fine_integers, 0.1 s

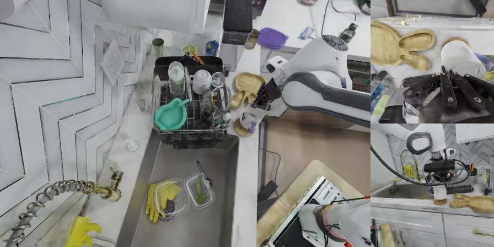R 507 -68 122, 22 13 -97, -62 78 -3, 8. Camera 379 423 765, 35 -29 -89, -65 -76 0
50722,-6758,12175,-9562,27235,768,771

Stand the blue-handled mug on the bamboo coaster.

50417,-5685,12850,-9571,26408,1693,0
